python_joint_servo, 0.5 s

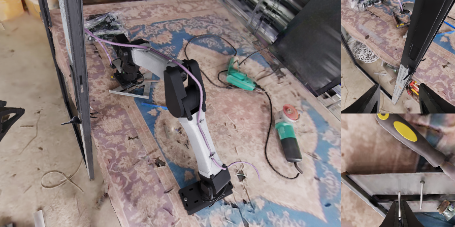R joints 15 144 123 -56 -1 -4, 516 -108 38, 20 8 -98, 33 -94 -1, 2. L joints 12 68 67 -49 42 38, 310 198 297, 60 -56 -57, -68 -74 2, 38. Camera 22 23 675, 40 -36 -84, -38 -90 20
right.servo_j([0.264, 2.511, 2.140, -0.985, -0.021, -0.074])
right.gripper.move(0.002)
left.servo_j([0.202, 1.183, 1.163, -0.859, 0.734, 0.661])
left.gripper.move(0.038)

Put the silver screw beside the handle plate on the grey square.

right.servo_j([0.263, 2.523, 2.118, -0.945, -0.003, -0.069])
right.gripper.move(0.000)
